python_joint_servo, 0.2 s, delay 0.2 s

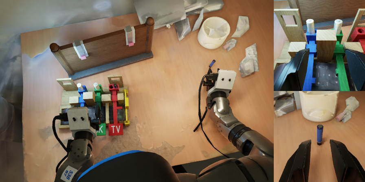R joints -1 -52 27 18 67 -32 -25, 267 -387 39, 84 -48 -26, -49 -87 1, 25. L joints -17 30 -24 -34 -41 44 32, 306 53 84, 86 -32 -40, -34 -94 1, 50. Camera 90 -14 687, 32 -14 -94, -40 -92 0
right.servo_j([-0.019, -0.909, 0.465, 0.306, 1.164, -0.552, -0.429])
right.gripper.move(0.025)
left.servo_j([-0.297, 0.532, -0.413, -0.597, -0.721, 0.776, 0.564])
left.gripper.move(0.050)

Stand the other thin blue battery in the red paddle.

right.servo_j([-0.123, -0.888, 0.462, 0.442, 1.196, -0.509, -0.349])
right.gripper.move(0.026)
